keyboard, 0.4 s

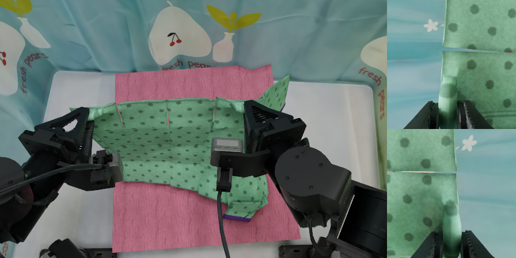R 88 470 196, -34 34 88, 1 -93 36, 12. L -181 464 181, 30 34 89, 1 94 -35, 12. Camera 881, -1 94 34, 100 1 0

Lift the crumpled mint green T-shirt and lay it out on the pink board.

R> a6 f58 w55 k12 q1 l2 x12 L> a3 f61 w54 k12 q1 l1 x12
